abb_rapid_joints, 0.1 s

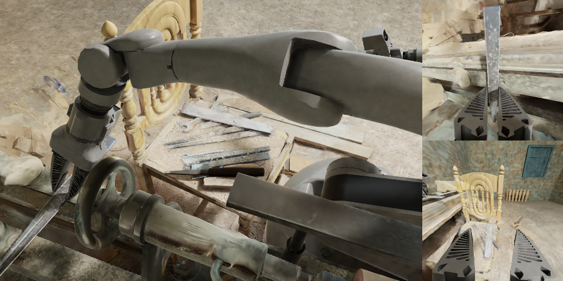R joints -127 4 9 -163 6 -16 5, 338 -274 287, 93 -3 -36, -3 -100 1, 119. L joints -58 12 150 -46 -39 20 -54, 759 334 298, 35 33 -88, -94 12 -33, 27. Camera 316 634 981, 22 -60 -77, -94 -34 0
T_ROB_R: MoveAbsJ [-127.5,4.0,9.2,-162.5,5.8,-16.2,5.3], vmax, fine, tool0;
T_ROB_R: g_MoveTo 119.2;
T_ROB_L: MoveAbsJ [-58.4,12.2,149.5,-46.3,-39.4,19.6,-53.7], vmax, fine, tool0;
T_ROB_L: g_MoveTo 27.3;

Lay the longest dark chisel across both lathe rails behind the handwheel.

T_ROB_L: MoveAbsJ [-58.5,12.2,149.5,-46.5,-39.4,19.7,-53.6], vmax, fine, tool0;
T_ROB_L: g_MoveTo 42.4;
